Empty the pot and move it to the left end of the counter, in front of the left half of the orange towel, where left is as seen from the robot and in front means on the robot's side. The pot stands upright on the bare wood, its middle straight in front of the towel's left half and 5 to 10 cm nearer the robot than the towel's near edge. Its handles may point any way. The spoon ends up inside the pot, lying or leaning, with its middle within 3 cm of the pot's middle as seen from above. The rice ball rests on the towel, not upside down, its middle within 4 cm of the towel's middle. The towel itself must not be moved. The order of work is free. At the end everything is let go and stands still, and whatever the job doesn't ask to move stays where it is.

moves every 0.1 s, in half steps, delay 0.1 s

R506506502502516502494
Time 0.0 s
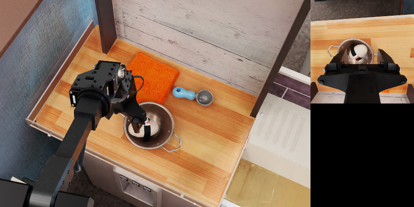C565 R492692330507600493412509547056

R514508507504532500494
R516512509506538500500
R518514507506538502500
R518512507506540502500
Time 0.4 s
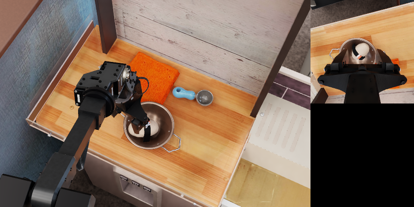C565 R494694331505600495423507564051

R520514507504540502500
R518514507504540502500
R518514507504540502500
R518512507506536502500
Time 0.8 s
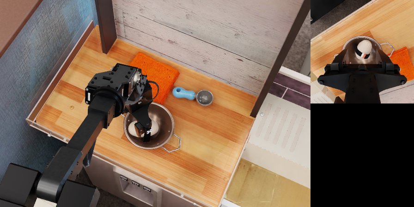C565 R496697332502600497444503583051

R518512507504530502500
R514508505502526500500
R514508505504526500500
R514510507504526500500
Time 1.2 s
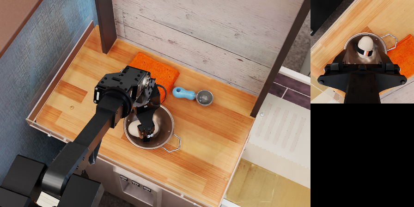C565 R498699333500600499462501593051

R514508507504526502500
R508504504502516502500
R506502504502506500500
R506500504
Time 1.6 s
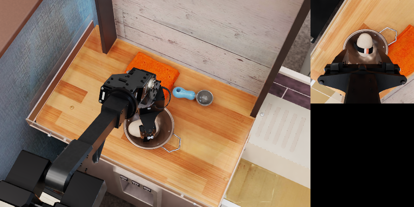C565 R499700333498600501474499597051

R504500504
R504498504
R502498504
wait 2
R502518502500498498500
R502534502
R500540502498496500500
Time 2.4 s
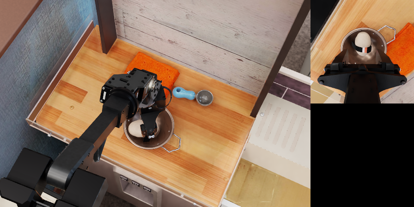C565 R500702334499600503475497597051

R498542498496494502500
R496536498496494500500
R496532496
R496526496
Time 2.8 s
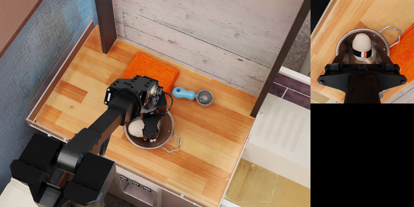C565 R501709335499600503475497597051

R498522496
R498516496
R498512498
R498508498500498500460
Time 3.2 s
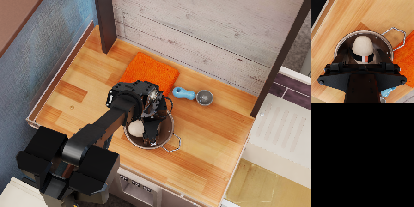C565 R501712335499600502475498597051

R496506496498498502460
R496502496498498500460
R496502496498498500460
R496502496498498500460
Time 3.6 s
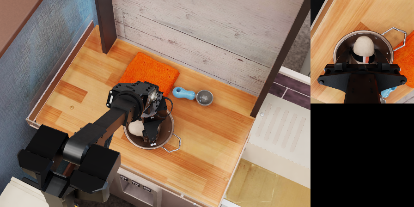C565 R501713335499600502475497597042

R498492496
R496484496
R498470498
R498460498
R502448504
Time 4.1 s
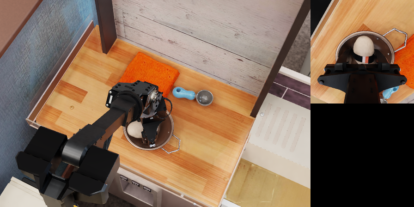C565 R500711333498600499475500597041

R502444506
R502460508
R502480506
R502490504
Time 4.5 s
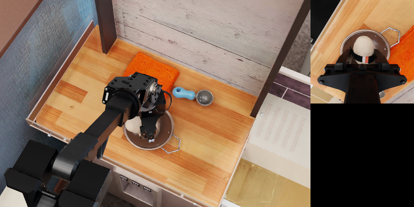C565 R500705333498600500475500597041

R502492504
R502490504
R502490504
R500494504
R500496504
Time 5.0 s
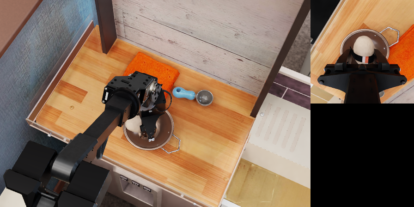C565 R500704334498600500475499597041

hold
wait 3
R501498520500514500490
R500498542500528500490
R497500556500532500490
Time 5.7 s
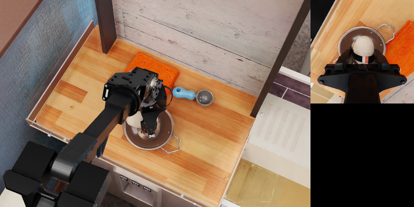C565 R501702337499600503481497598041

R493508554496532502490
R495508558498532502490
R495508558498534502490
R495512556498534502490
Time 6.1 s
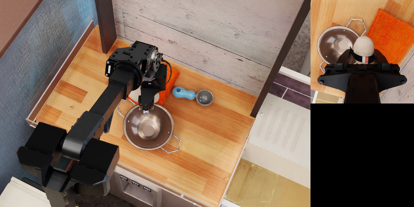C565 R501700348499600503507497600041

R493514556498532502490
R494516534496518502490
R495524526496516502490
R495528524498522500490
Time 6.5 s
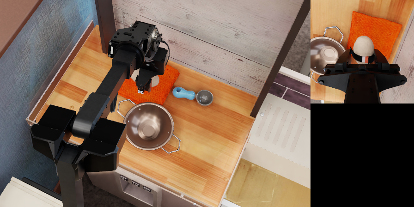C565 R500702358499600503526497597041

R497532524498520500490
R495532518498512502490
R495528510498508502490
R496526506498506500490
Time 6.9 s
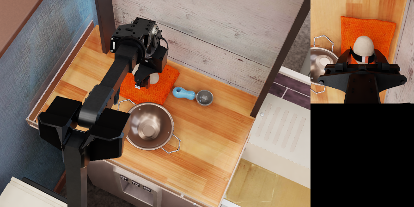C565 R500706361499600501537499593041

R496524508500506500490
R496518506
R496520504
R496522504
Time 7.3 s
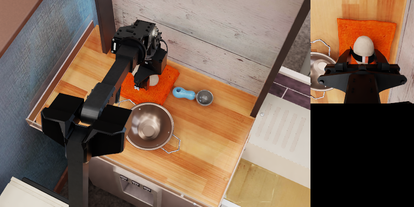C565 R500708362499600501540499591041

R496522502
R496516502500500500516
R496510500500500500516
R496510500498500502514
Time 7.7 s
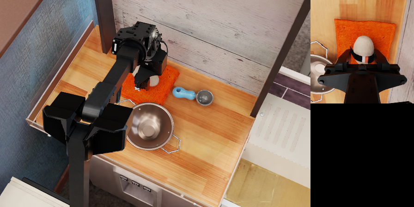C565 R500710363499600502541499591041

R496510500
R494510500
R496506500
hold
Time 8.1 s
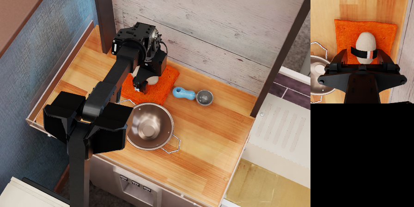C565 R500711363499600501540499591055

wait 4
R502480496
R504460496
R511452487494512506468
R517450483490524509468
R525460475487528513479
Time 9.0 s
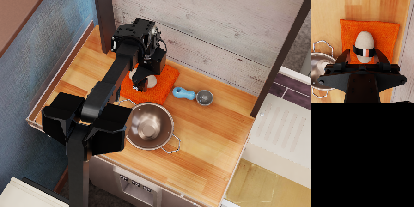C565 R499707361497600496543505590036

R534470468485530513500
R538478462485532513500
R538486462487530513500
R538492460487530513500
